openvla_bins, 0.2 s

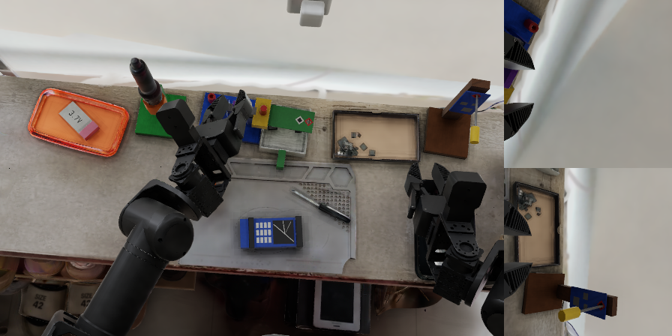R 313 7 1010, 3 -61 79, 100 5 0, 30. L -36 -131 1086, 25 -70 67, 85 -17 -49, 38. Camera 1155, 0 -26 -97

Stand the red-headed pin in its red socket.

147 121 119 122 132 140 83 135 130 128 128 111 128 98
